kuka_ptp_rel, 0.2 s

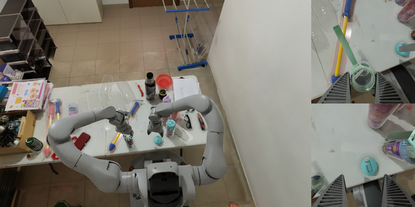R joints 45 -11 -134 -105 -159 1 -48, 404 7 127, 0 1 -100, -26 -97 -1, 94. L joints -68 54 150 -126 -150 41 42, 394 208 206, 12 -4 -99, -34 -94 0, 63. Camera -167 40 1472, 53 -3 -84, -8 -100 -1

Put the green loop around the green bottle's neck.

R: GRIP(95.4)
L: PTP_REL {A1 -0.04, A2 0.05, A3 0.04, A4 -0.13, A5 -0.04, A6 -0.06, A7 0.08}
L: GRIP(58.7)
